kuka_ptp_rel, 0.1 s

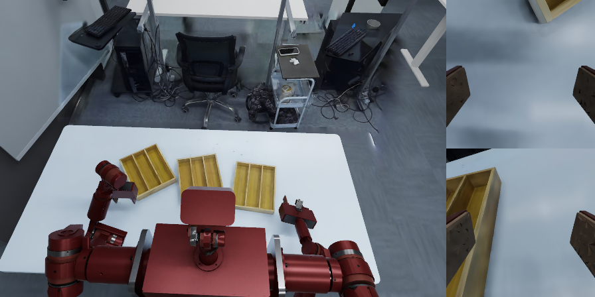R joints 78 -99 -71 -121 24 46 -16, 371 -346 92, 87 1 -49, -12 -97 -22, 62. L joints 46 82 -70 -109 -29 139 -35, 335 410 99, 0 1 -100, 1 -100 -1, 74. Camera -140 -28 1217, 57 1 -82, 4 -100 2

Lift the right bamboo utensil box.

R: PTP_REL {A1 3.38, A2 -2.16, A3 -0.94, A4 0.54, A5 -5.79, A6 4.11, A7 0.12}
R: GRIP(61.6)
